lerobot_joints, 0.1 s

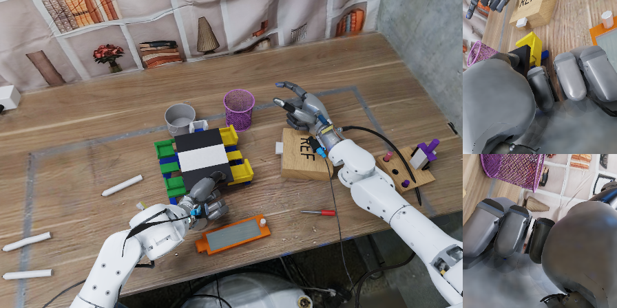R joints -49 -32 -20 -78 39 13 3, 658 -207 155, 46 88 14, -83 37 42, 94, tips -47 -117 228, -45 -227 228, -10 -145 131, 11 -149 125, 27 -153 115. L joints 51 36 29 -120 -104 34 57, 484 -13 102, 51 -86 -5, 0 5 -100, 7, tips -23 157 229, -24 171 230, -4 146 139, 19 148 135, 33 153 123. Camera 48 86 875, 53 -15 -83, -27 -96 0
{"right_j1.pos": -49.3, "right_j2.pos": -32.1, "right_j3.pos": -20.2, "right_j4.pos": -77.9, "right_j5.pos": 38.7, "right_j6.pos": 13.4, "right_j7.pos": 2.9, "right_grip.pos": 100, "right_thumb_x.pos": -46.7, "right_thumb_y.pos": -116.8, "right_thumb_z.pos": 228.3, "right_index_x.pos": -45.1, "right_index_y.pos": -226.8, "right_index_z.pos": 228.0, "right_middle_x.pos": -9.7, "right_middle_y.pos": -144.7, "right_middle_z.pos": 131.2, "right_ring_x.pos": 10.7, "right_ring_y.pos": -148.9, "right_ring_z.pos": 125.2, "right_little_x.pos": 27.2, "right_little_y.pos": -152.8, "right_little_z.pos": 114.6, "left_j1.pos": 51.2, "left_j2.pos": 36.4, "left_j3.pos": 28.9, "left_j4.pos": -119.8, "left_j5.pos": -104.0, "left_j6.pos": 34.3, "left_j7.pos": 57.5, "left_grip.pos": 7, "left_thumb_x.pos": -22.6, "left_thumb_y.pos": 156.6, "left_thumb_z.pos": 229.2, "left_index_x.pos": -24.2, "left_index_y.pos": 171.4, "left_index_z.pos": 229.7, "left_middle_x.pos": -3.8, "left_middle_y.pos": 145.9, "left_middle_z.pos": 139.3, "left_ring_x.pos": 18.6, "left_ring_y.pos": 147.8, "left_ring_z.pos": 135.2, "left_little_x.pos": 32.7, "left_little_y.pos": 152.7, "left_little_z.pos": 122.8}

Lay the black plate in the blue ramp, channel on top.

{"right_j1.pos": -49.3, "right_j2.pos": -32.1, "right_j3.pos": -20.2, "right_j4.pos": -77.9, "right_j5.pos": 38.7, "right_j6.pos": 13.4, "right_j7.pos": 2.9, "right_grip.pos": 100, "right_thumb_x.pos": -46.7, "right_thumb_y.pos": -116.8, "right_thumb_z.pos": 228.3, "right_index_x.pos": -45.1, "right_index_y.pos": -226.8, "right_index_z.pos": 228.0, "right_middle_x.pos": -9.7, "right_middle_y.pos": -144.7, "right_middle_z.pos": 131.2, "right_ring_x.pos": 10.7, "right_ring_y.pos": -148.9, "right_ring_z.pos": 125.2, "right_little_x.pos": 27.2, "right_little_y.pos": -152.8, "right_little_z.pos": 114.6, "left_j1.pos": 49.9, "left_j2.pos": 36.5, "left_j3.pos": 31.8, "left_j4.pos": -119.4, "left_j5.pos": -103.4, "left_j6.pos": 30.5, "left_j7.pos": 58.5, "left_grip.pos": 0, "left_thumb_x.pos": -22.9, "left_thumb_y.pos": 155.9, "left_thumb_z.pos": 229.6, "left_index_x.pos": -24.1, "left_index_y.pos": 171.1, "left_index_z.pos": 229.6, "left_middle_x.pos": -3.8, "left_middle_y.pos": 145.9, "left_middle_z.pos": 139.3, "left_ring_x.pos": 18.6, "left_ring_y.pos": 147.8, "left_ring_z.pos": 135.2, "left_little_x.pos": 32.7, "left_little_y.pos": 152.7, "left_little_z.pos": 122.8}
